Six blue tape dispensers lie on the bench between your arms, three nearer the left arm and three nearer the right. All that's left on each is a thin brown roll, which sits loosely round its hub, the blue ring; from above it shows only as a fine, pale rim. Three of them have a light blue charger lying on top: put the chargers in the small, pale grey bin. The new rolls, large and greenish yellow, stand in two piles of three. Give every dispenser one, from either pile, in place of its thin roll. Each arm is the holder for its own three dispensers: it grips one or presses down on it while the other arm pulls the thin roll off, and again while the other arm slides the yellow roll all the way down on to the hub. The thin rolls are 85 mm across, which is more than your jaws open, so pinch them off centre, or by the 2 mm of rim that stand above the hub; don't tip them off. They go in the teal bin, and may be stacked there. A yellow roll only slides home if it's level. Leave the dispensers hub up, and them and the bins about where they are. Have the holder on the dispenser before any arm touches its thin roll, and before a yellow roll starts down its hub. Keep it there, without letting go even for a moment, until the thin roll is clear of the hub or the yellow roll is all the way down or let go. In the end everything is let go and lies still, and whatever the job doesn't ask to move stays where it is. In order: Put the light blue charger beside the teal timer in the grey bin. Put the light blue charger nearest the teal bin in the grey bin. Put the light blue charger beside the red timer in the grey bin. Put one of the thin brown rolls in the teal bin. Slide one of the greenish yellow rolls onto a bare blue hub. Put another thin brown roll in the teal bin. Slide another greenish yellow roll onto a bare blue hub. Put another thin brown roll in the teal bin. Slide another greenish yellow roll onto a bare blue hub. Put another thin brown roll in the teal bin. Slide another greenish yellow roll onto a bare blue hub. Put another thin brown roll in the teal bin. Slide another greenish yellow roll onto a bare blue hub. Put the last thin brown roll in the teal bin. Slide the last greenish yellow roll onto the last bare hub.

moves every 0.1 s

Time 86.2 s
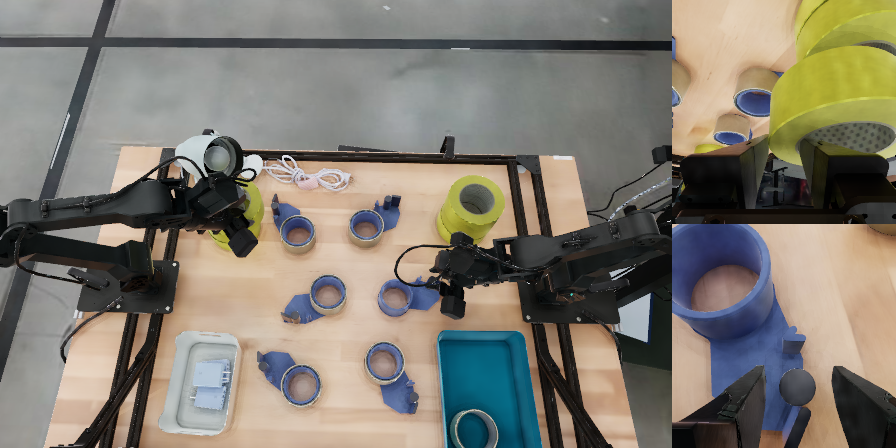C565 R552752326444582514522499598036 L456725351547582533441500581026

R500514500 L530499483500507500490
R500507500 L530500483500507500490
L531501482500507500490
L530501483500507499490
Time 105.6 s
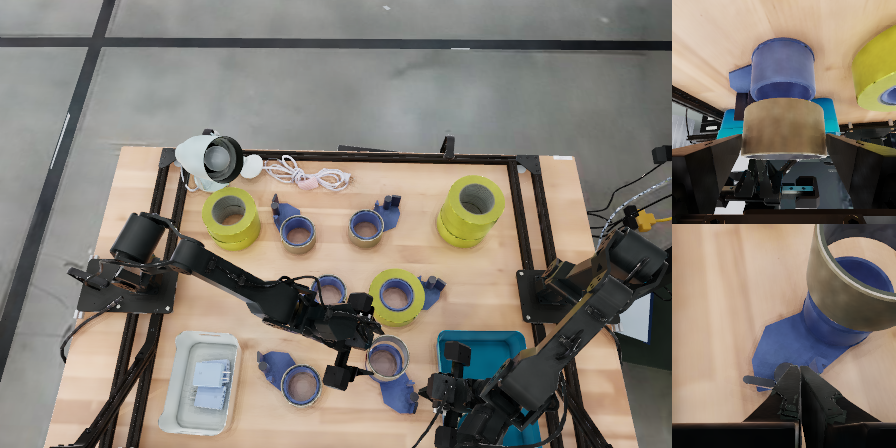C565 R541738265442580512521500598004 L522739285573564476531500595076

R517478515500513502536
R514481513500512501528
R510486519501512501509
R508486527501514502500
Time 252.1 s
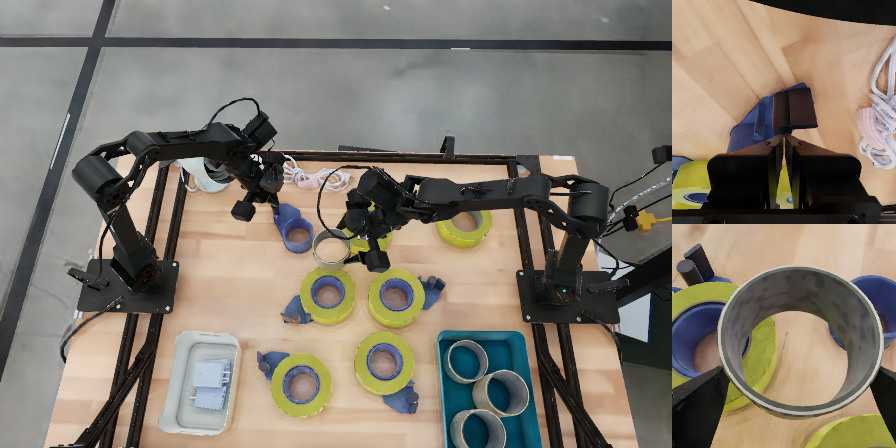C565 R504734338433572483475499597076 L465751375541589482542499591000

R528496477500492500490 L498505498
R528495478500492500490 L497504499
R529496477500491500490 L497504499
R530496478500492500490 L498504499
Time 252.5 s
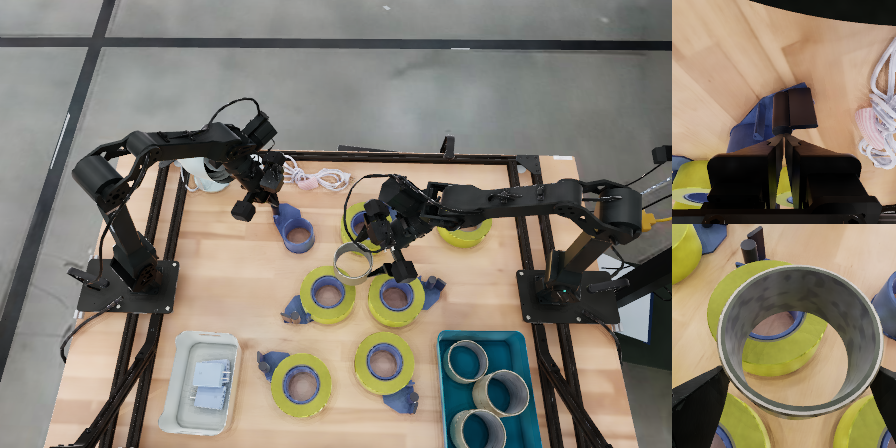C565 R516732329435572475464500593076 L465751375541589482542499591000

R528496478501492500490 L497505499
R528496477501492500490 L497505498
R529496478500492500490 L498504499
R528496478500492500490 L498505498
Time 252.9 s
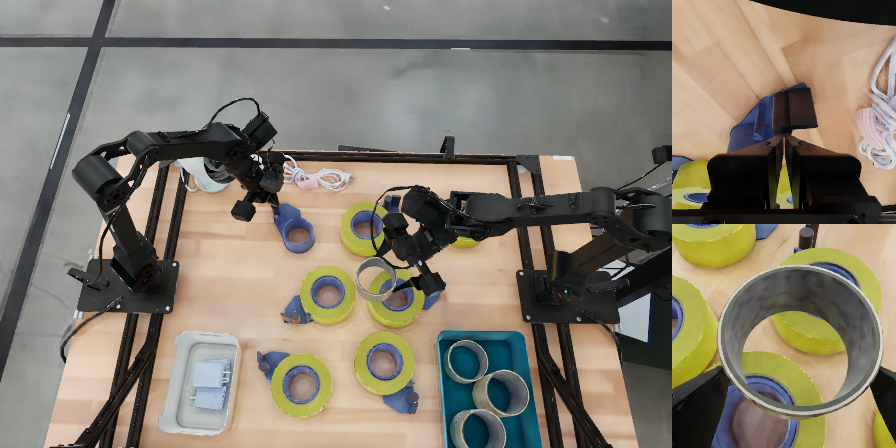C565 R527730320438572469454499589076 L465751375541589482542499591000

R528496477500491500490 L498504498
R529495477500491500490 L497504499
R529496478500492500490 L497504499
R529496478500492500490 L498505499
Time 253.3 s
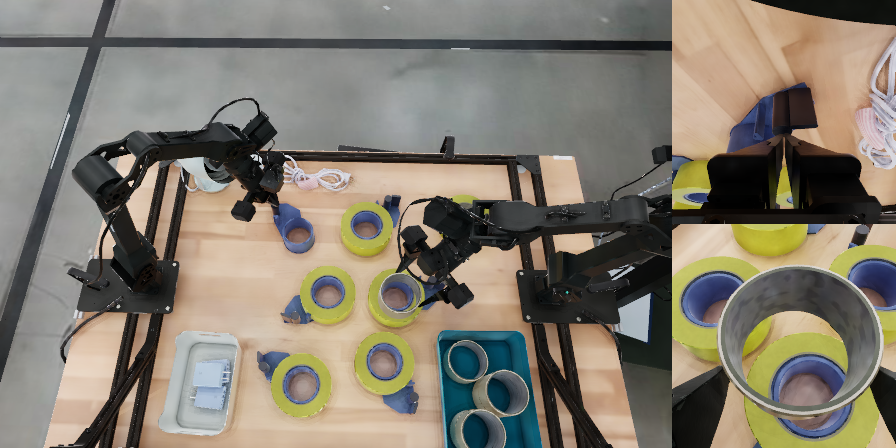C565 R539728311442572462444500583076 L465751375541589482542499591000

R529495477500492500490 L498505499
R528495478500492500490 L497504499
R528496478500492500490 L497504499
R529496477500491500490 L498504498
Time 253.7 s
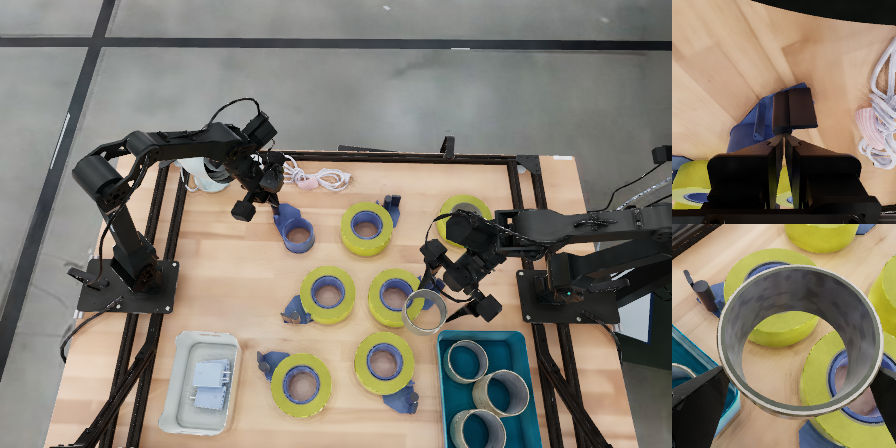C565 R551726302447572455435500576076 L465751375541589482542499591000

R529496478500492500490 L497504499
R529497478500492500490 L497505499
R529498477500492500490 L498505499
R529499478500492500490 L498504499
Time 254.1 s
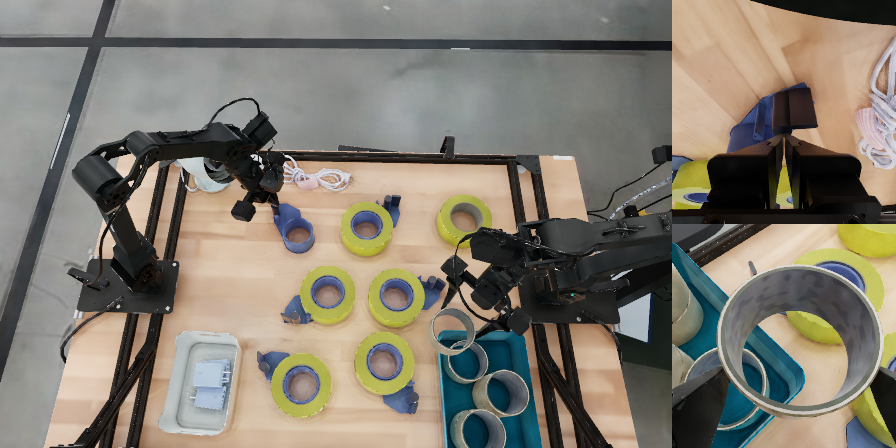C565 R563725293452571449427499568076 L465751375541589482542499591000

R529502478500492500490 L498504498
R529506478500492500490 L498505498
R520505485500495500490 L497504499
R511511492500497500490 L497504499
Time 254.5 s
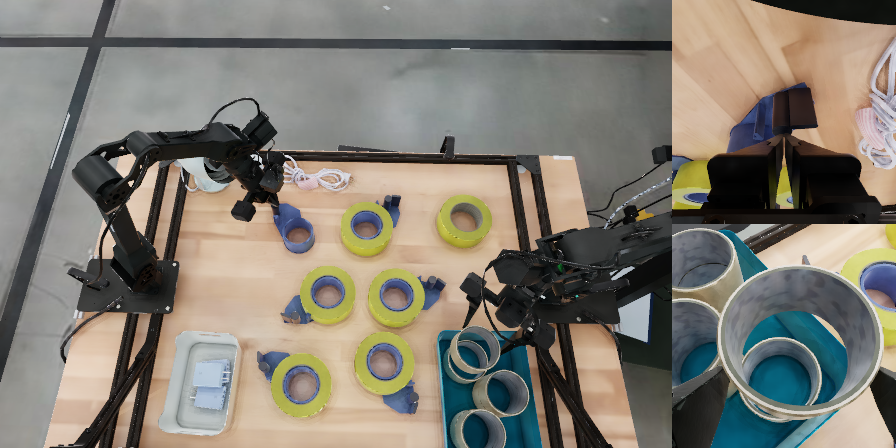C565 R573727286457571445421500562076 L465751375541589482542499591000

R505518495500497500490 L498504498
R504522497 L498504499
R501520498 L497505499
R500516499 L498504499
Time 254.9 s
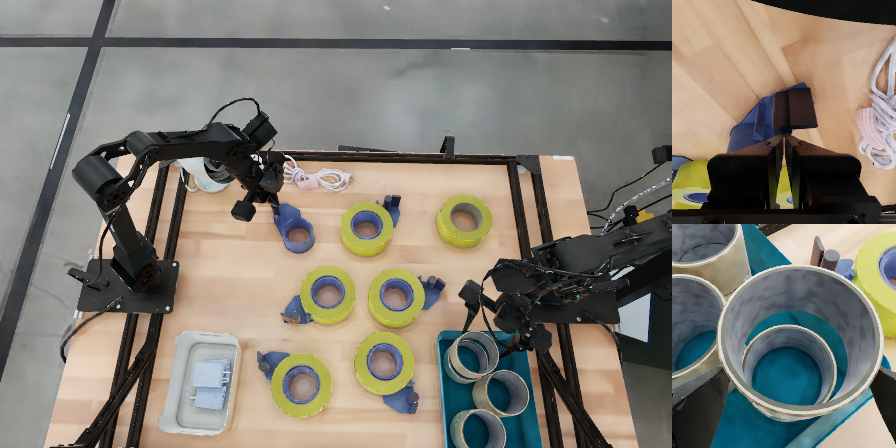C565 R574735285458571444420499560076 L465751375541589482542499591000

R501510499 L498504498
R500508500 L497504499
R500508499 L497505499
R500507499 L498505498
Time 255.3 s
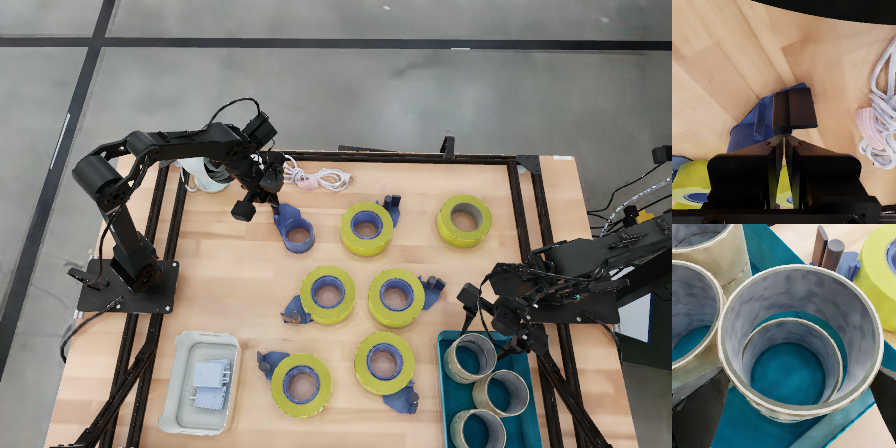C565 R574738284458571444420499560076 L465751375541589482542499591000

R501506500 L497504499
R500504500 L498504498
R500505500 L497505499
R500505500 L497505499
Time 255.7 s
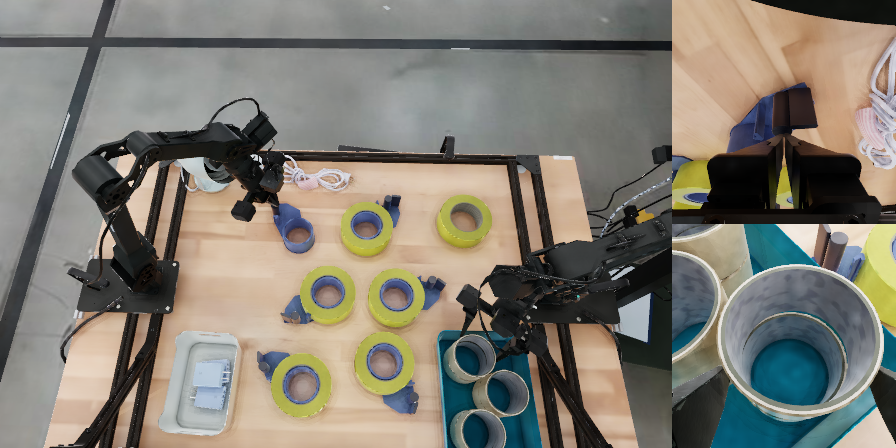C565 R574740284458571444420499560076 L465751375541589482542499591000

R500505499 L497504498
L498504499
L497505499
L498505498
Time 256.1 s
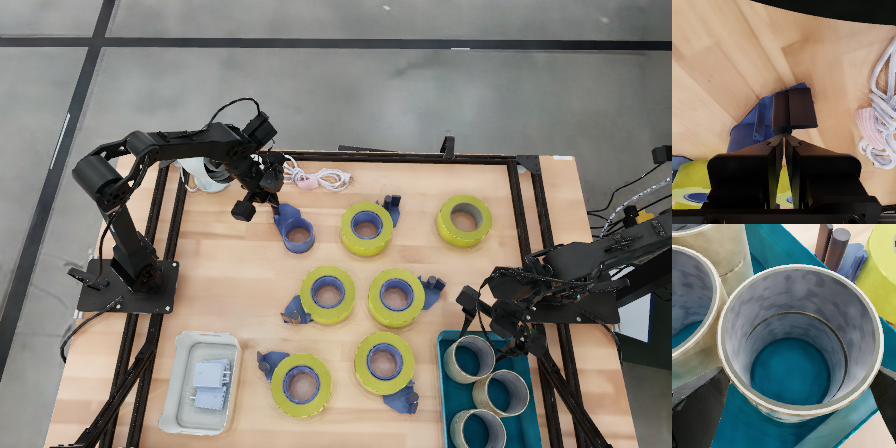C565 R574741284458571444420499560076 L465751375541589482542499591000

L498504499
L497504499
L497505499
L498504498
L497504498
L497505499
L498504499
L497504498
L498504498
L498504499
L497505498
R500500500500500500514 L497505499
R500500500500500500505 L497505499
L498504499
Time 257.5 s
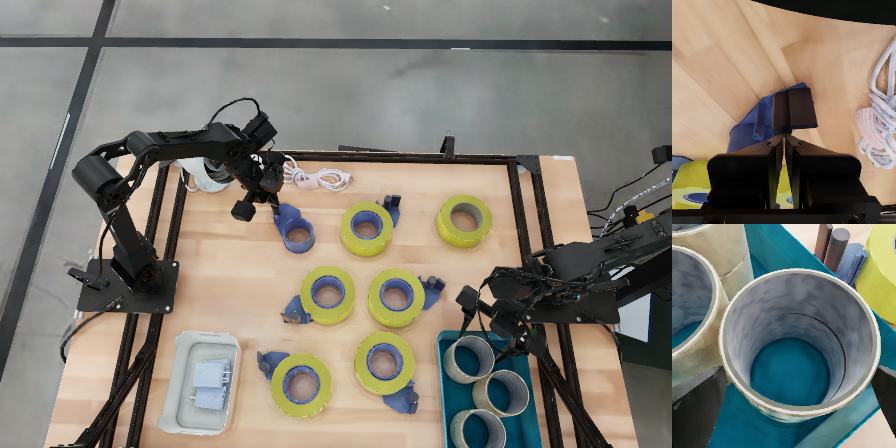C565 R574741284458571444420499560079 L465751375541589482542499591000

L498504498
L498504499
L497505499
R503490504 L497505499
R506480508 L498504499
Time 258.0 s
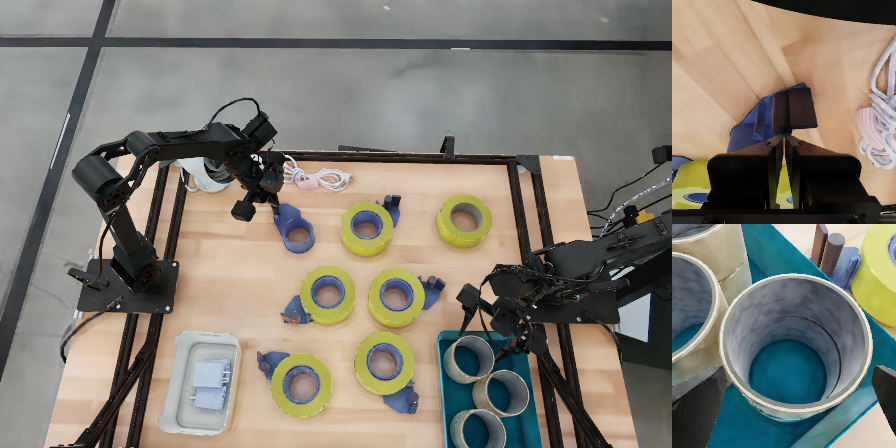C565 R575739285457571444420499560079 L465751375541589482542499591000

R508472511500503500500 L497504499
R509469512501505500500 L498505498
R508477520501511499469 L498505498
R507486528501515498469 L498504498
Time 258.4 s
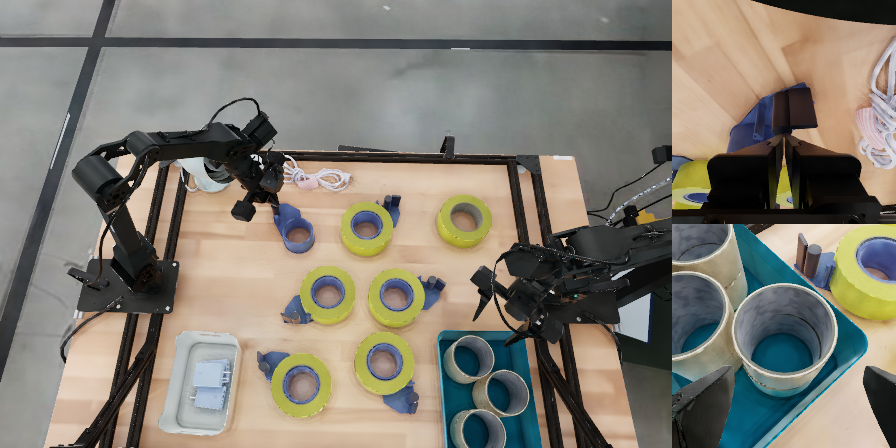C565 R578729292453572450427499568062 L465751375541589482542499591000

R505496533501518498479 L497505499
R504500535501519498495 L497505499
R504504535501519498500 L497504499
R504505535501519498500 L498504499
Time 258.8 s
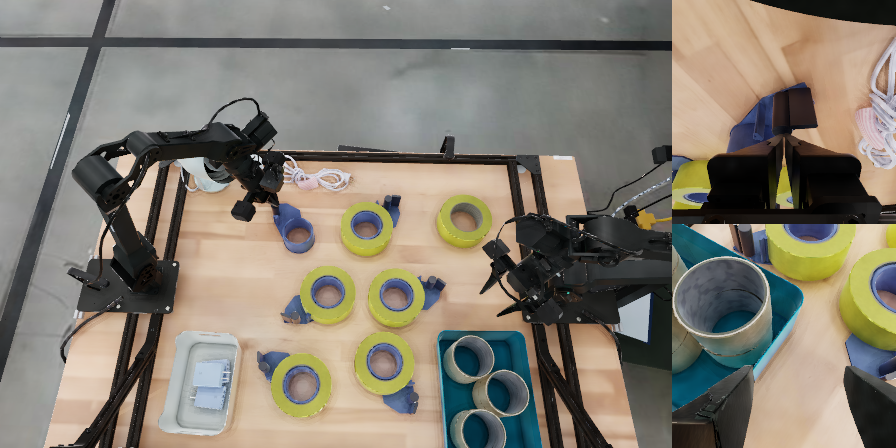C565 R578728306442574465447499585049 L465751375541589482542499591000

R504505535501519498500 L498505498
R505506535501518498500 L498504499
R504507535501518498500 L497505498
R504507535500519498500 L497505499
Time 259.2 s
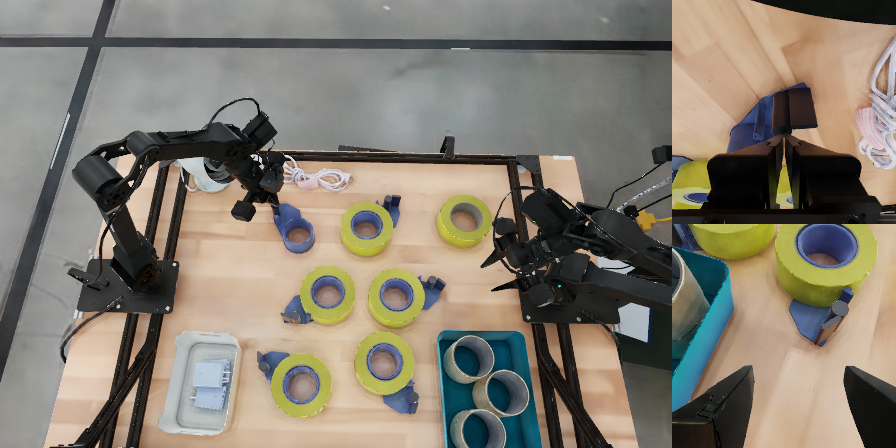C565 R579730320437575482471499596049 L465751375541589482542499591000

R504507535500519498500 L497504498
R504506534500518499500 L497505499
R505506534501518499500 L498505498
R505506535501519499500 L497505499
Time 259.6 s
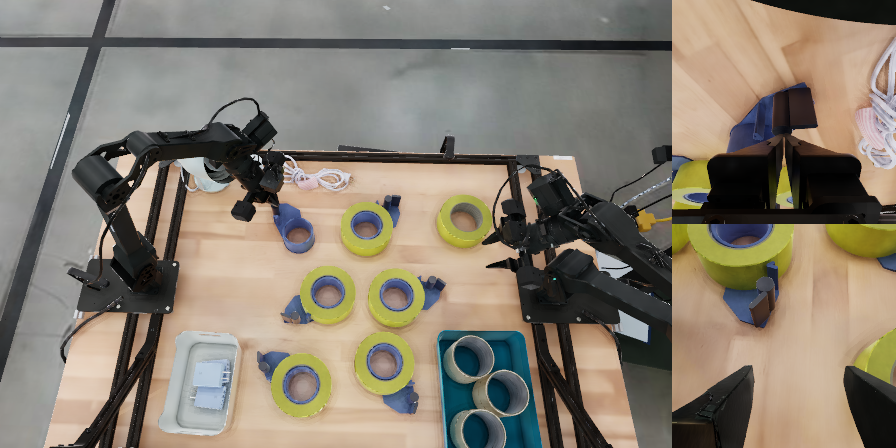C565 R580733335436577499497499600049 L465751375541589482542499591000

R504506535500519499500 L497504499
R504506535500519498500 L498504498
R504507535500519498500 L498504498
R505508535500519498500 L497505499
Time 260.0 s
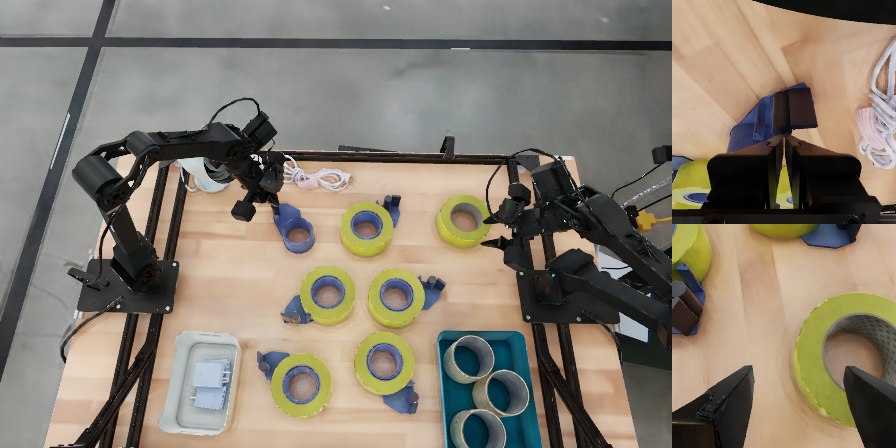C565 R581735349440578516523498597049 L465751375541589482542499591000

R505507535499519499500 L497505499
R505507534499519499500 L497504499
R505508534499519499500 L498505498
R505510532499518499500 L497505499
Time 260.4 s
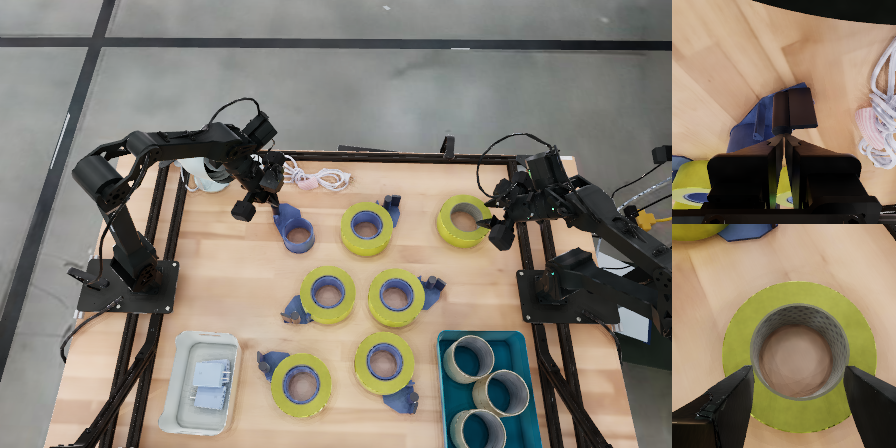C565 R583739364448580529548499588049 L465751375541589482542499591000

R503506520499512499500 L497504499
R502506516499510499500 L498504498
R503508516499510499500 L498504499
R503508517500510500500 L497505499
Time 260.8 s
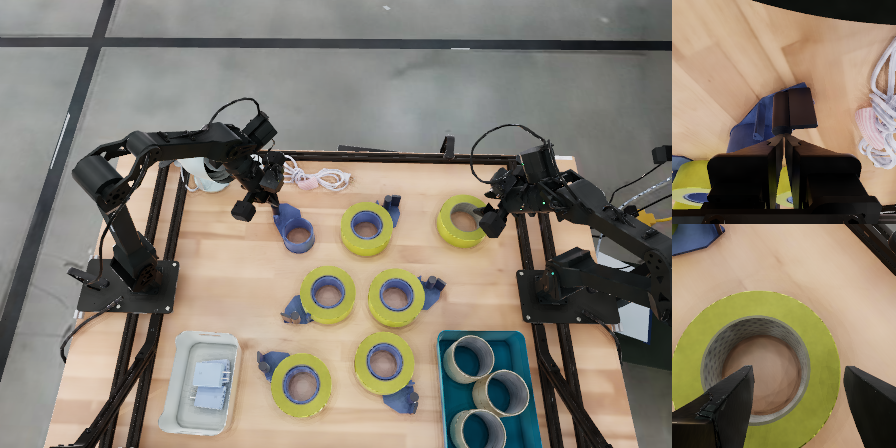C565 R584742372454581536561499580049 L465751375541589482542499591000

R502507513499508500500 L498505498
R501507509499506500500 L498504498
R501507506499505500500 L498504499
R501507504500504500500 L497504499
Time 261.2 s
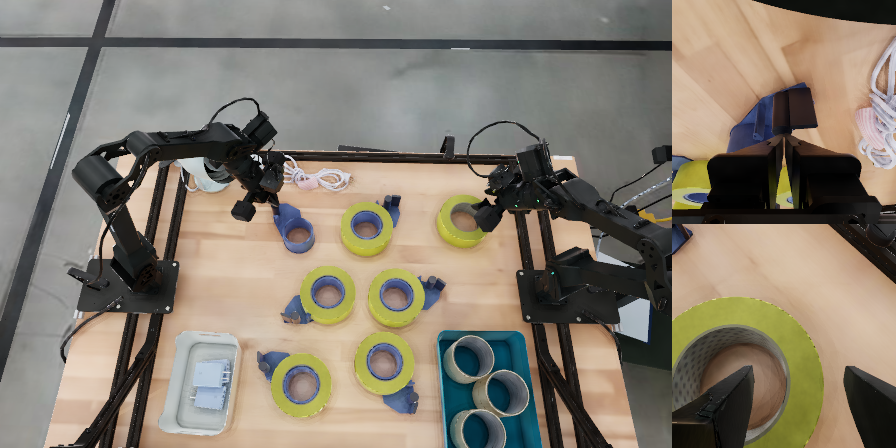C565 R585744376457581540567499574049 L465751375541589482542499591000

R501507502499504500500 L498504499
R500505502500503500500 L497504499
R500504502500503500500 L497504499
R501505502499503499500 L498504499
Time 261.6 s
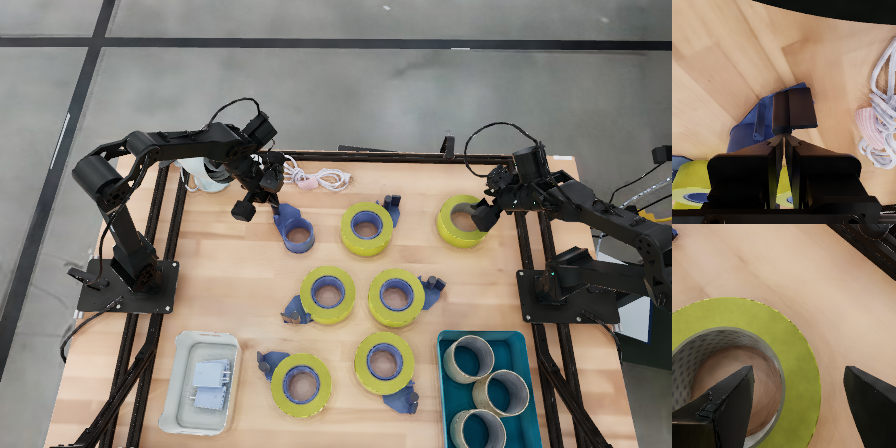C565 R585746377459581541570499571049 L465751375541589482542499591000

R501505503499503500500 L497505499
R500503502 L497504498
L497505498
L497505499
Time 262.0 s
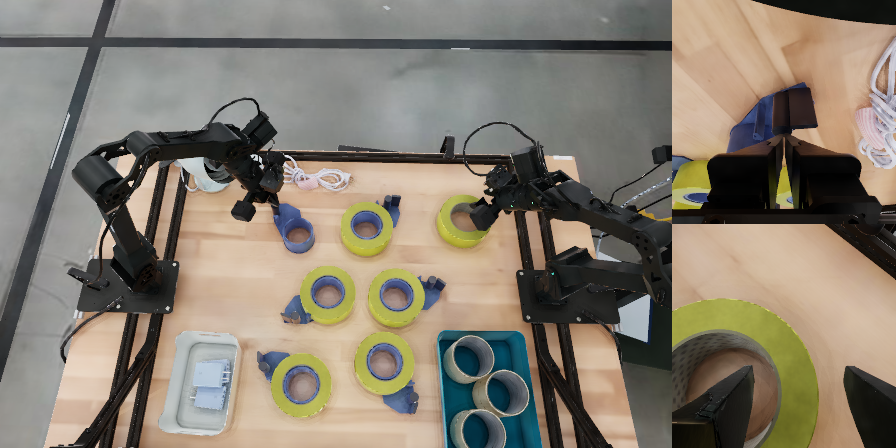C565 R585747377460582542572500570049 L465751375541589482542499591000

L497504499
L497504499
L498504499
L497505499
L497505499
L498504499
L498504499
L497505498
L497504498
L497505499
L498505498
L497505498
R500506500 L497504498
R499513501 L498504499
R500518501 L498504498
R500518500 L497504499
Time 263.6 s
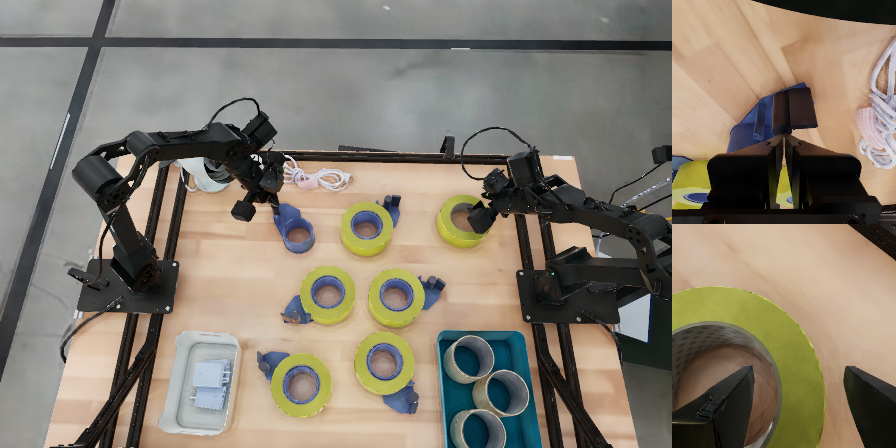C565 R585752378460582542572500570049 L465751375541589482542499591000

R500511500 L497505499
R500504500 L498504499
R500500500501500500460 L498504499
R500499500501500500460 L498504498
